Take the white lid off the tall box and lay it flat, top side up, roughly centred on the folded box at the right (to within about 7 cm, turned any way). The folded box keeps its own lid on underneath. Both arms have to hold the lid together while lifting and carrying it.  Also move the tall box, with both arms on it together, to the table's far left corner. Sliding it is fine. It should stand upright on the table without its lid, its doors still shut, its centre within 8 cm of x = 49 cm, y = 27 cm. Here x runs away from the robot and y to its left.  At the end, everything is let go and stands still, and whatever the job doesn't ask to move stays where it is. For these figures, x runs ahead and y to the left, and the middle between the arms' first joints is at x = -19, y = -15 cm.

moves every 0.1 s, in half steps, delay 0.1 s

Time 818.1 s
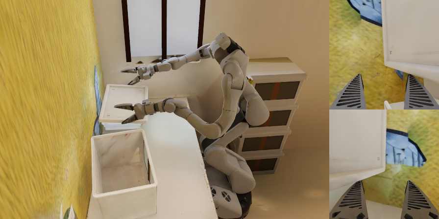C534 R420762740403525495475403494118e588733766 L427768623404528509528596497118e567751559

R515536534496500500500 L484528593502514502500
R513536531496502500500 L485532591502514500500
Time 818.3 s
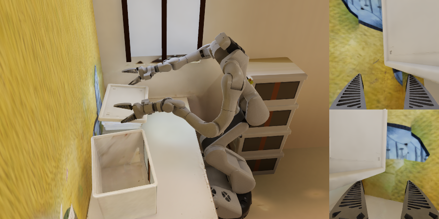C534 R421765746403525497475403494118e589733766 L425770629405528511527596496118e565752562

R513538530496502500500 L487536591500512498500
R511540529496502500500 L486536593500512500500
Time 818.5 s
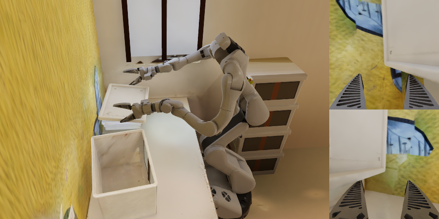C534 R422769752403525500475403495118e590734766 L423774635405528514527596496118e563753566

R511544527 L487534591502514500500
R507544525496500500500 L489538589502512500500
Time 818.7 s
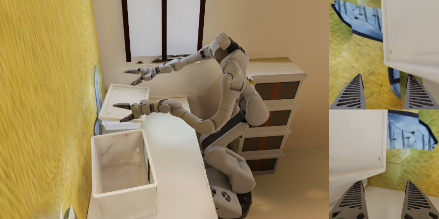C534 R423773758403525502475403496118e591734765 L421778641405528515527596495118e561754570

R503544524 L493542590502510500500
R502540524496500502500 L495544590502510500500
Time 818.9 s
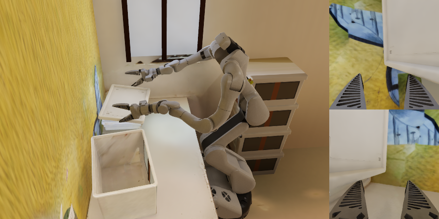C534 R424778763403526504474404496118e591735765 L419782646405528517527596494118e559754574

R496540522 L497546588502510500500
R492544519498496504500 L501548587502508500500
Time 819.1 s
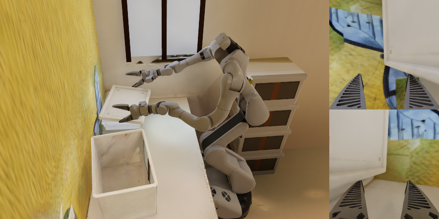C534 R425783768404526505474404497118e590737764 L418787652406527518527596494118e558754579

R489532509498494504500 L504536577502508498500
R490524501496494504500 L505532569502508498500
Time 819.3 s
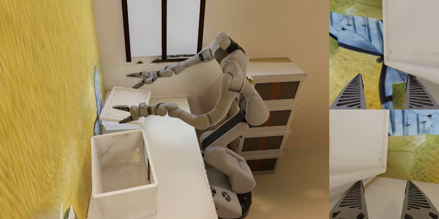C534 R425789773404526505474404496118e588738762 L417792656406528518527596494118e556754584

R491522493496494504500 L506530563502508500500
R491524489496494502500 L508528561502508500500
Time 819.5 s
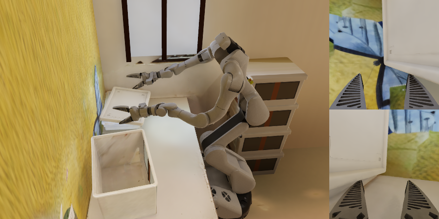C534 R424792775403526505474403496118e586740761 L417796659406528518527596494118e555754587

R490518483496494502500 L508522555502508500500
R492514479496494504500 L509518549502508500500
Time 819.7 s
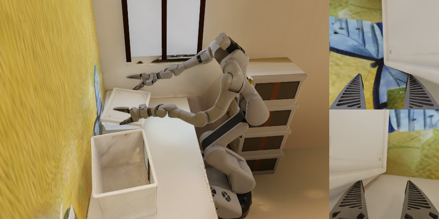C534 R424795777404526505474404496118e584741760 L417799661406528518527596494118e555753590

R493512475496494504500 L509514547502508500500
R493510471496496502500 L508510543502508500500
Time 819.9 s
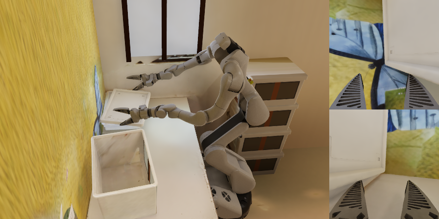C534 R424797778403526505474403496118e583742759 L417801662406528518527596494118e554753592

R493506467496496502500 L508506541502506500500
R497508468496494502500 L508506541502508500500
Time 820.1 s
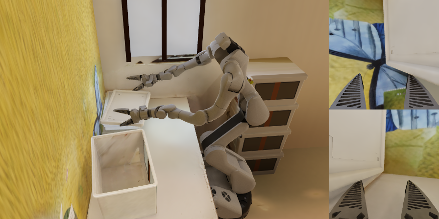C534 R424798779403526506474403496118e582743758 L417803662406528518527596493118e554753593

R497506468496494502500 L508500539502508500500
R496506465496494502500 L510504537502508500500
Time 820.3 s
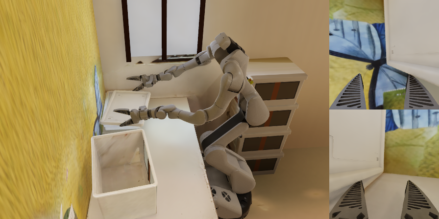C534 R424799779403526506474403496118e582743758 L416803663406528518527596493118e554753593

R496508465496494502500 L510508535502506500500
R496506465496494502500 L510510535502508498500
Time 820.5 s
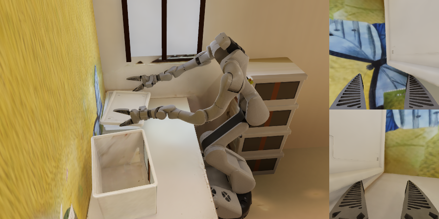C534 R424800779403525506474403496118e581744757 L416803663405527518526596493118e554753594

R498506464496492502500 L510510535502508496500
R500506464496492500500 L513510533502508496500
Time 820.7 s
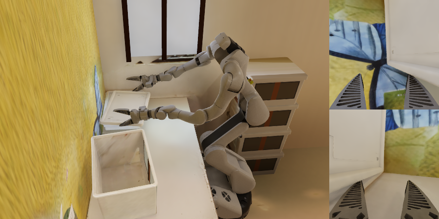C534 R423800779403525506475403496118e581744757 L416803663405526518525596493118e553753594

R500506464496494500500 L513510531502506496500
R500506464496494500500 L513510531502506496500
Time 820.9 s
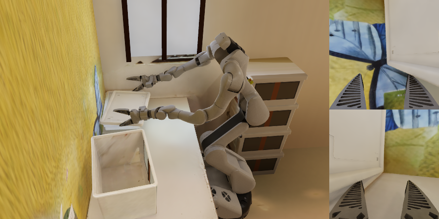C534 R423800779403524506475403496118e581744757 L416803663405526519525596493118e553753594

R500506464496494500500 L513510531502506496500
R500506464496492500500 L513510531502506496500
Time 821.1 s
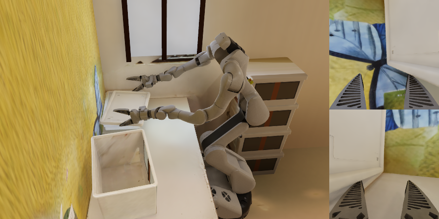C534 R423800779403524506475403496118e581744757 L416803663405526519525596493118e553753594

R500506464496492500500 L513510531502506496500
R500506464496494500500 L513510531502506496500
